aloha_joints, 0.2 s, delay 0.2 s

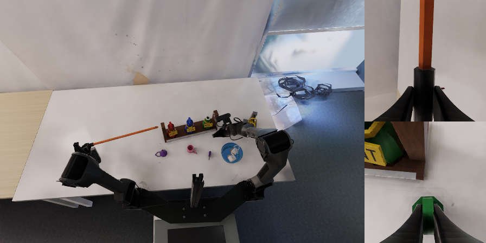R joints 17 97 -39 7 12 -8, 323 -202 47, 40 13 -91, 30 -95 0, 10. L joints 75 103 -34 86 -60 56, 250 536 119, 90 8 -43, -43 -10 -90, 20. Camera -183 39 1031, 52 -1 -86, -6 -100 -3
[1.304, 1.804, -0.591, 1.500, -1.040, 0.982, 0.21, 0.293, 1.694, -0.687, 0.115, 0.209, -0.138, 0.10]

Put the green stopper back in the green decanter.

[1.304, 1.804, -0.591, 1.500, -1.040, 0.982, 0.00, 0.293, 1.634, -0.718, 0.082, 0.299, -0.102, 0.05]
